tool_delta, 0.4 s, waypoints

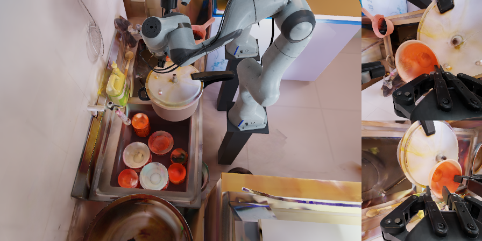R -55 799 885, -6 90 -43, -11 -44 -89, 29. L -72 848 770, 6 90 43, -12 43 -89, 3. Camera 1211, 1 89 46, 100 -1 0

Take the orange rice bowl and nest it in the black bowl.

R502494539501497499501 L498499498500500500497
